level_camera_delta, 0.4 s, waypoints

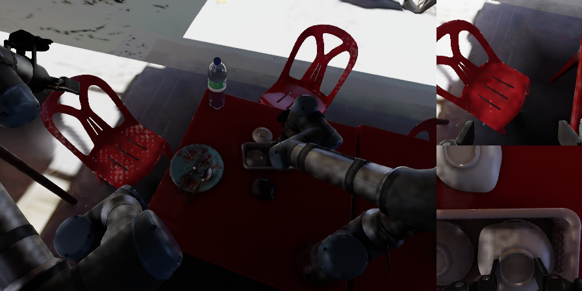R 278 912 518, 0 100 0, 100 0 2, 40. L -454 552 522, 2 88 48, 100 0 -4, 87. Camera 974, 1 85 52, 100 -1 0

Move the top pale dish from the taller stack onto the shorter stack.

R499478501500500500488 L500500500500500500501
